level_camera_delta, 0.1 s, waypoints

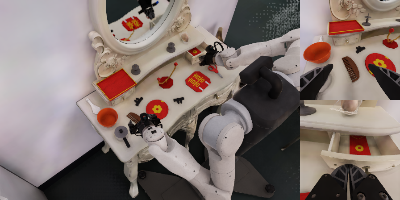R 300 1182 1020, -48 65 59, 77 0 64, 0. L -54 1106 570, -30 59 75, 92 -2 39, 82. Camera 1357, 0 85 52, 100 0 0

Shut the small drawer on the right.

R490497513501500501500
